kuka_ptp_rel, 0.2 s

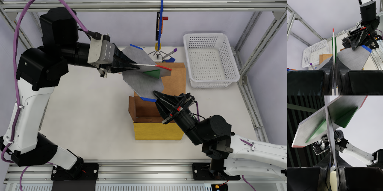R joints 73 47 36 33 28 113, 140 -31 448, 69 64 34, -19 61 -77, 6. L joints -34 85 129 -59 60 40, 179 24 532, -7 -99 -14, -89 13 -44, 3. Camera -167 1 954, 51 1 -86, 0 -100 -1

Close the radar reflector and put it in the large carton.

R: PTP_REL {A1 0.18, A2 -0.26, A3 0.33, A4 -0.09, A5 -0.53, A6 0.28}
R: GRIP(26.4)
L: PTP_REL {A1 0.02, A2 -0.01, A3 -0.06, A4 0.58, A5 0.45, A6 0.39}
L: GRIP(0.0)
